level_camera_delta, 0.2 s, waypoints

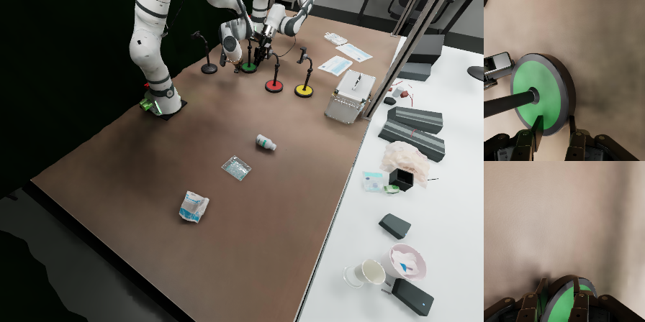R -5 735 1298, 15 71 68, 21 -70 68, 33. L 107 735 1328, -37 82 -44, 52 58 63, 33. Camera 765, 1 82 57, 100 -1 0

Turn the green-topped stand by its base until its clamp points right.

R520492499502501500499 L480492500499500502499
